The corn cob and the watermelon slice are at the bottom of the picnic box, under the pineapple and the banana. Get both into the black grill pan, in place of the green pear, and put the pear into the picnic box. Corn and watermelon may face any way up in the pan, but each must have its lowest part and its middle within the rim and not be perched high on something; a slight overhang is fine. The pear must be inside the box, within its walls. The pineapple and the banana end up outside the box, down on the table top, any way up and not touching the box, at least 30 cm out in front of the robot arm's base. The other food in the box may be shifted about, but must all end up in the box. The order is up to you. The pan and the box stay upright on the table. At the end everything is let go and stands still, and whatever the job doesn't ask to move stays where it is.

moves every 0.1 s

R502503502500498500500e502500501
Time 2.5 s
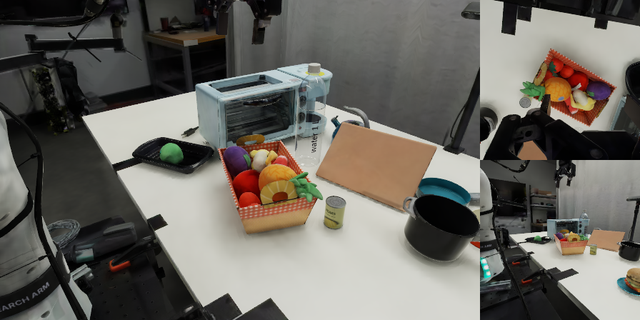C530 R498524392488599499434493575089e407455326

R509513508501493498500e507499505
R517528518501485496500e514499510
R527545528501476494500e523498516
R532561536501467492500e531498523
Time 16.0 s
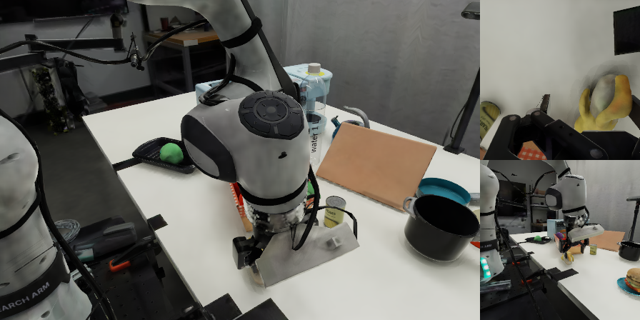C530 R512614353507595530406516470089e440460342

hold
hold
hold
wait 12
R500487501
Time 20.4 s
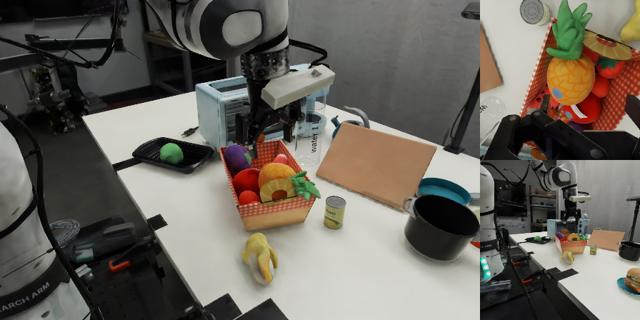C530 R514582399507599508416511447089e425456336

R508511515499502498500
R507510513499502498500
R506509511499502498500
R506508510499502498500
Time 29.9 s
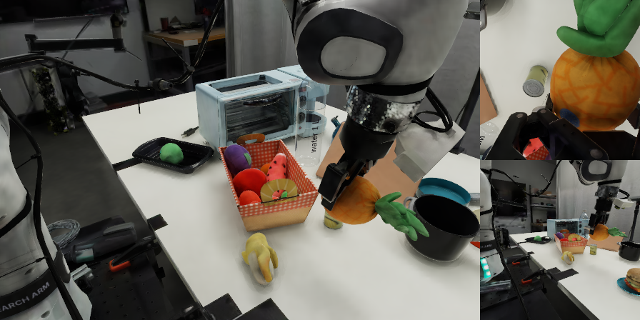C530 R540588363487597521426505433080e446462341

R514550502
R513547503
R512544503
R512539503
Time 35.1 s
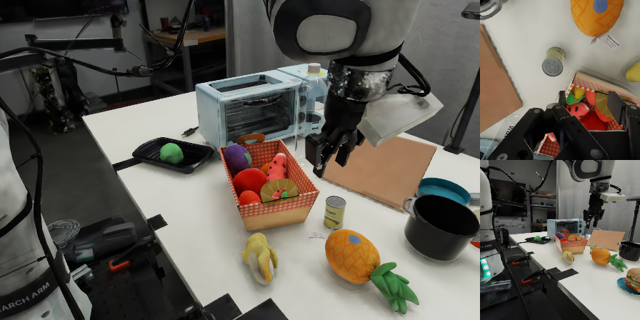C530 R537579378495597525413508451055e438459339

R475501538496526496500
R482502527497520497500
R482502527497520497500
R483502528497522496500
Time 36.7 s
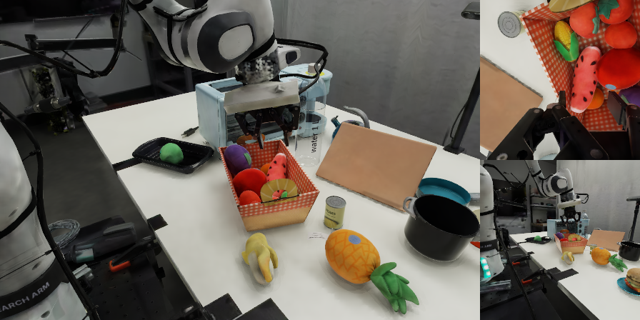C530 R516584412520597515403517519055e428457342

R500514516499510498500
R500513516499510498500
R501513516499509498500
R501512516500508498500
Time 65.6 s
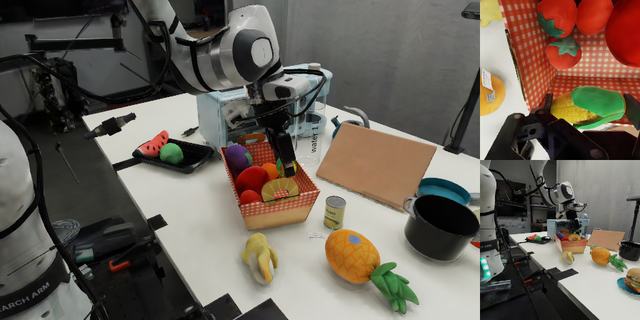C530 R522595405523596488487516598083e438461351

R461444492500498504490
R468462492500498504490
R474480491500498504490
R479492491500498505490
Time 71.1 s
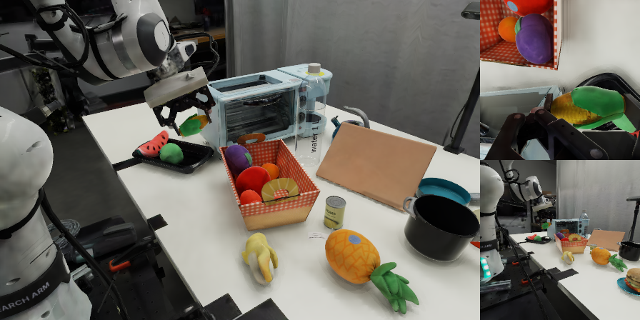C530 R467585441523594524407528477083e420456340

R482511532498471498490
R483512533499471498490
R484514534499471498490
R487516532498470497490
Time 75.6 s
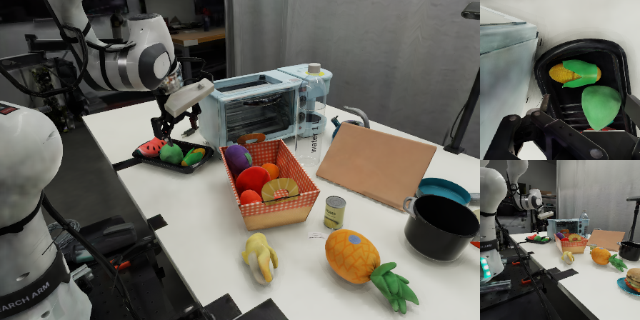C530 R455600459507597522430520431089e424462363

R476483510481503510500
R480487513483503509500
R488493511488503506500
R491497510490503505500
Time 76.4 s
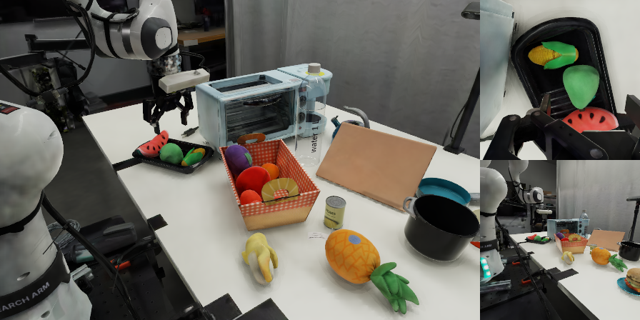C530 R446596462495600501428497431089e424464367

R491495509491503504500
R492496508492504503500
R495496507494504502500
R497497505495503501500
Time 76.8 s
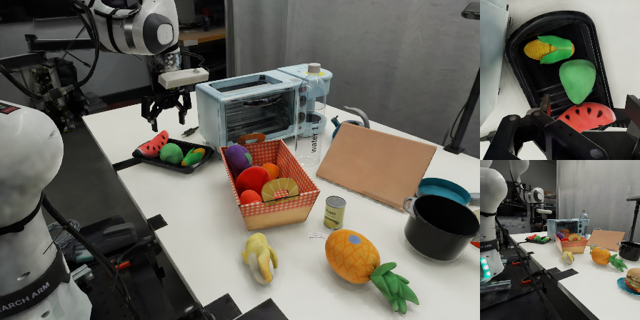C530 R444595464492600496427492432089e424465369

R498497503496503501500
R499497502496503501500
R499496501497503501500
R499496501497503500500
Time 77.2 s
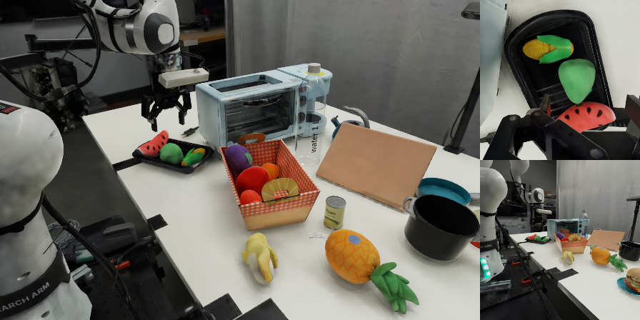C530 R444595464492600495427490432089e424466370

R500496502498503500500
R500498501
hold
R503500499
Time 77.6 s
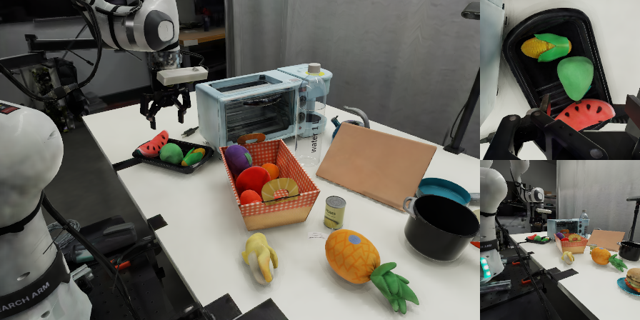C530 R443594465491599494425489434089e424466371

R503501499
R502500499
hold
hold
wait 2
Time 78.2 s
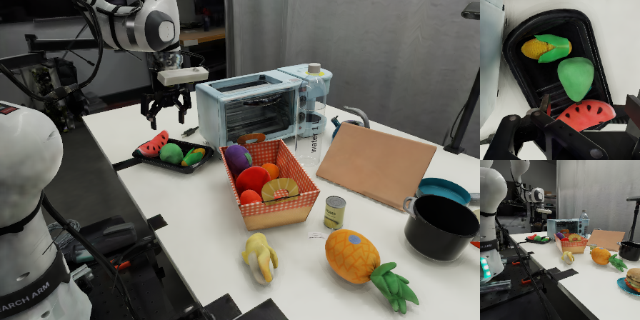C530 R444594465491599493425489434089e425466371

hold
hold
hold
R502513498500498500492
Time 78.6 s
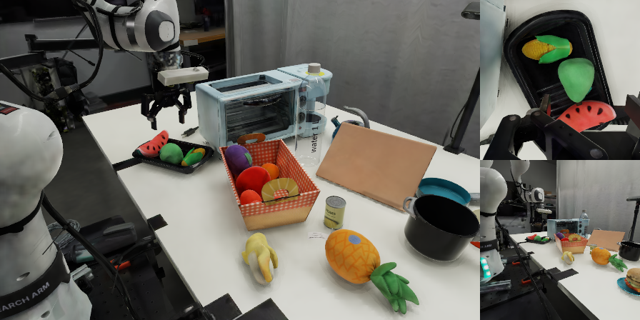C530 R444595465492599493425489434089e425466371

R503526497500496500492
R503539496500496500494
R503548496501495500500
R502545497502496500500
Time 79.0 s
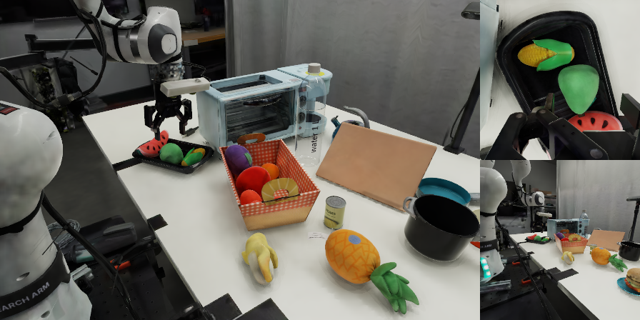C530 R445604463492599491426488433081e426469375

R501538498502496500500
R500529499502497500500
R499522499502497500500
R500516499503497500500
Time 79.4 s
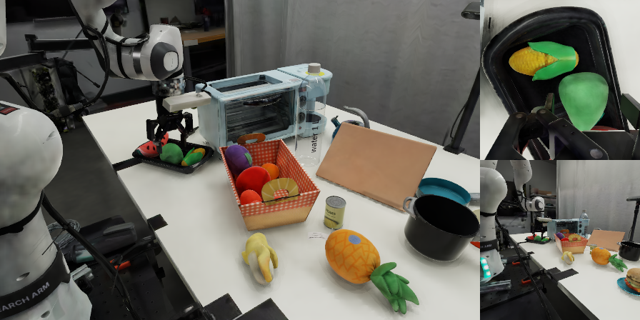C530 R444613463492599491427488433081e427472380

R500513500503497500500
R501509499503497500500
R501507499502497501500
R501505499502497501500
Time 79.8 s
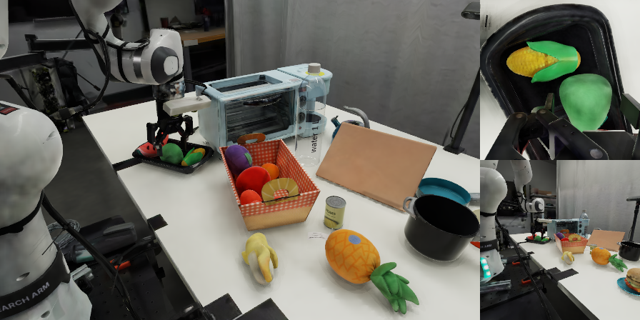C530 R444615463492599491427488433081e427473381

R501504499502498500500
R500503500503498500460
R500503500503498500460
R500503499502498501460
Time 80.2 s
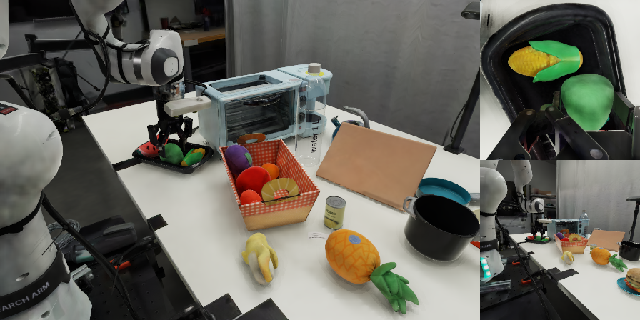C530 R444615463492599492428489432062e427473381

R500502498501499501460
R499501498501500501460
R499501498501500501460
R499501498501500501460
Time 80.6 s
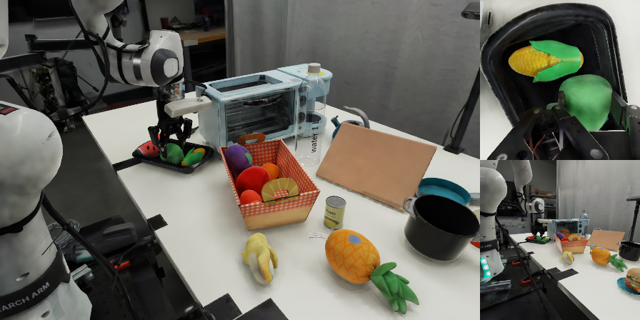C530 R445615463492599493429489431055e427473381

R499501498500501501460
R499501499
R499501499
R499501499
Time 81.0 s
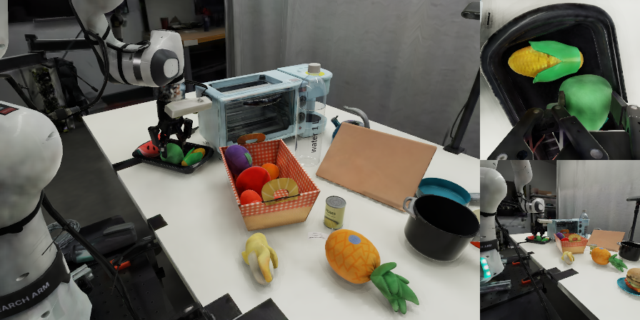C530 R445615463492599493428489431055e427473380

R499501499
R500491498
R501481497
R503462494
R506444491
R510430485
R514423480
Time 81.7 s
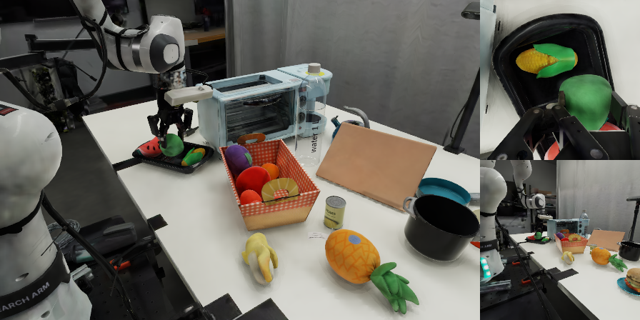C530 R446604462491599493428489431055e426469374

R517423474
R519426471
R514447476
R509466483
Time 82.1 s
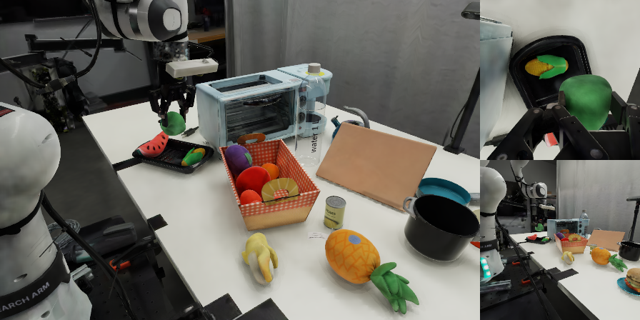C530 R451586456490599494428489432055e425462362

R504482489
R502491493
R503493495498499498490
R503491497
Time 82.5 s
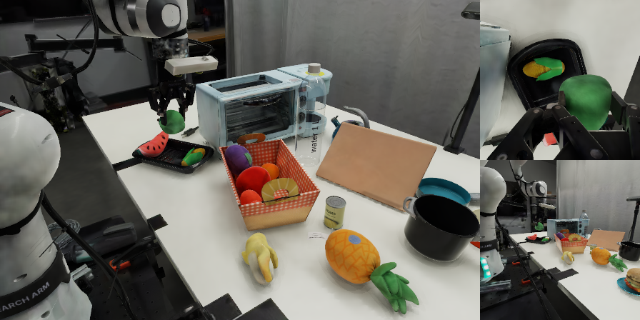C530 R451585454490599494428489432055e424461360

R504491498
R503492499
R502494500
R501496501
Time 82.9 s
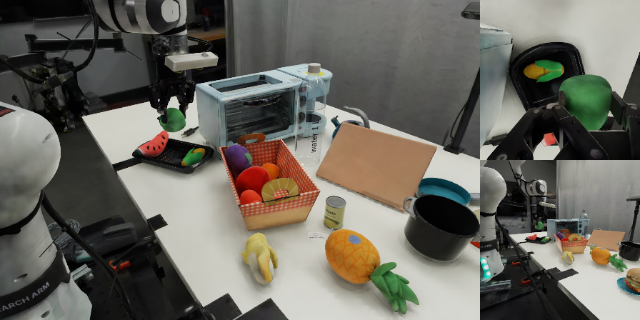C530 R451583453491599493429489431055e424460358

R500499502
R500500502
R500501502
R501501502
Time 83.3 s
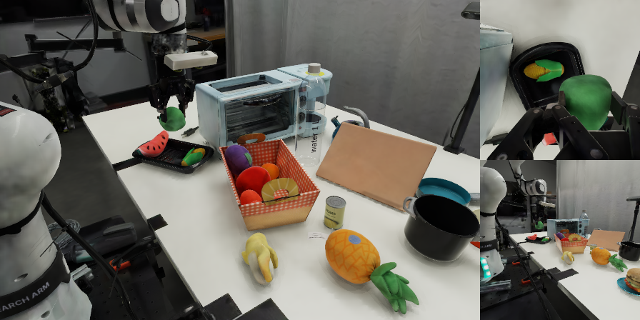C530 R451583454492599493429489431055e424460358

R501501502
R501502502
R500502501
R500502501
R500502501
R500502501
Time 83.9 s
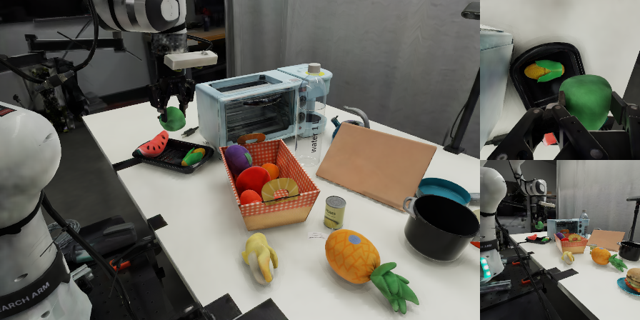C530 R451583454492599493428489431055e424460358

hold
hold
hold
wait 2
R508498491501503499490
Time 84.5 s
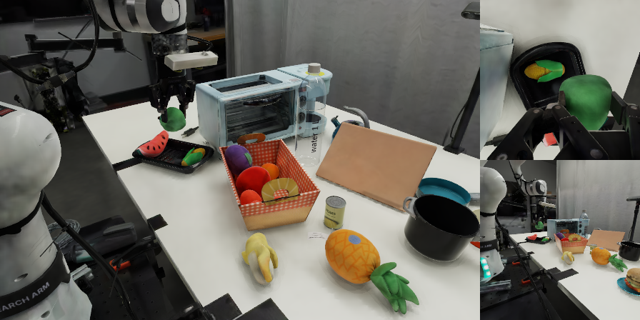C530 R452583454492599493428489431055e424460358

R516496481501506497490
R525493470502510496490
R529491461503512495490
R530489456504513495490
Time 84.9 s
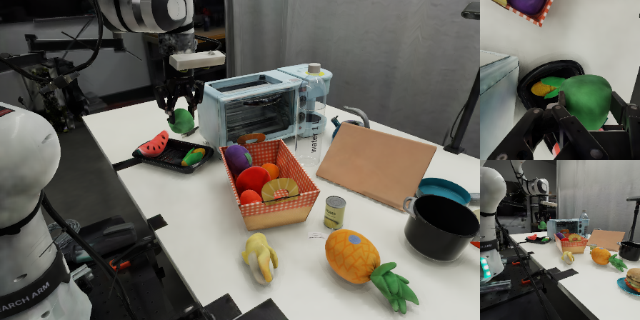C530 R459582448495600492422491439055e424459355

R530488455505513494490
R529489456506513494490
R529490457506513494490
R518494467505509496490
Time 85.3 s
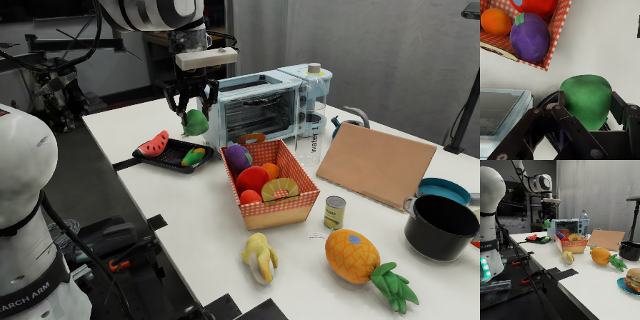C530 R470579437499600494414497449055e423457347

R519495469505509495490
R523496469506510495490
R529496466506512494490
R522497472505509495490
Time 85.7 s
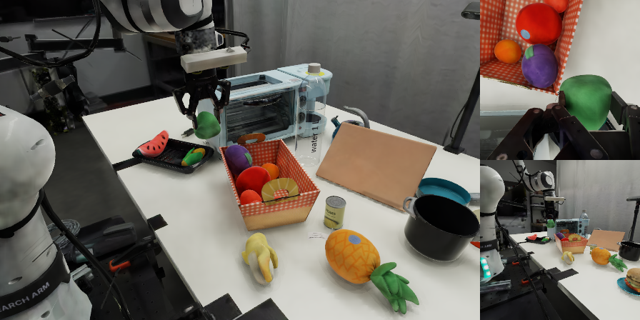C530 R478578429504600496409502458055e423456341

R524498473505510495490
R526499474505511494490
R532500472505513494490
R523500477505510495490
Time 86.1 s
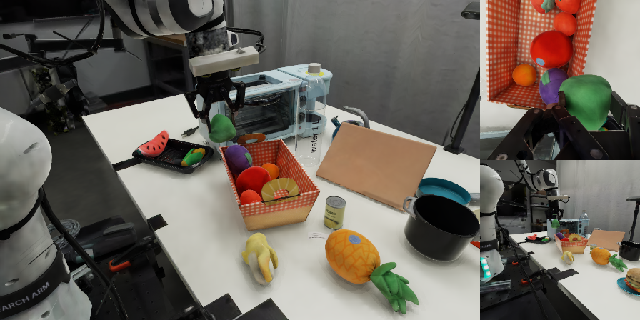C530 R487578422508600497405507469055e422456338

R526501479505510495490
R529502480505511494490
R536504479505513493490
R526504483505510495490
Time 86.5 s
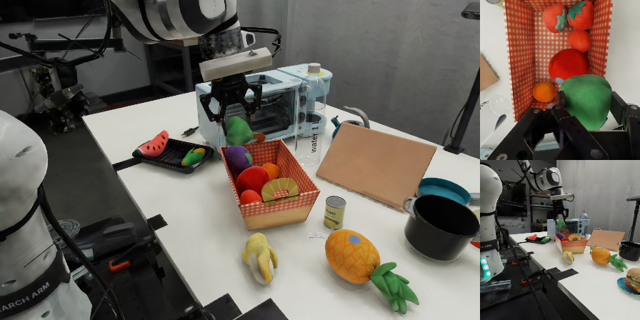C530 R497577417513599498403513481055e423456337

R528507484505510495490
R532511485504510495490
R535513485504510495490
R536518485504511495490
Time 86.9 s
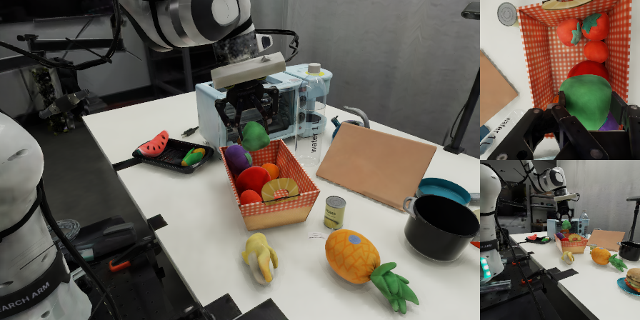C530 R507579412517598499402517492055e425456338

R536521487504512494490
R532527490503509495490
R527532493502505497490
R521540496502502498490
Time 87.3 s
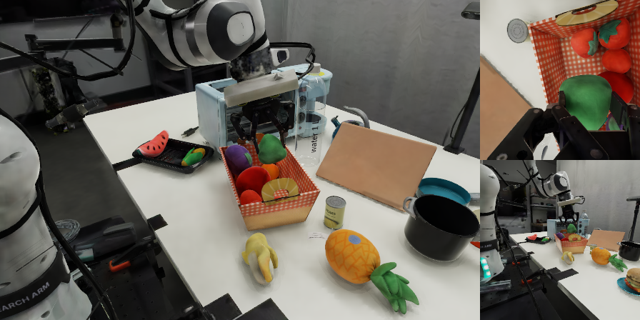C530 R515586408521598499402521501055e430457343

R518545498
R513538499
R510536500
R508531500
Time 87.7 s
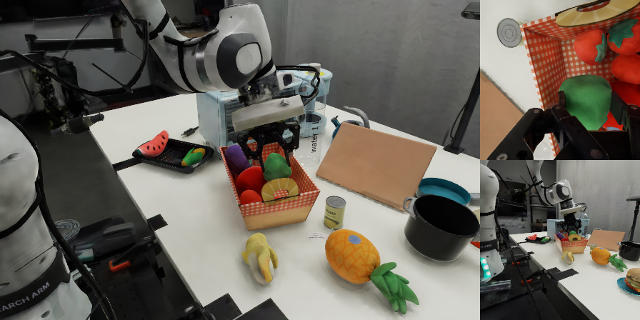C530 R518598408521598499402521501055e436460350

R507528500
R507524500
R506518500
R505515500
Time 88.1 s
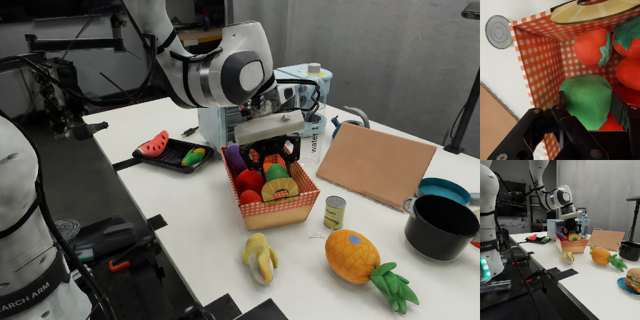C530 R518605408521598499402521501055e440463355

R504513500
R504512500
R504512500
R503512500
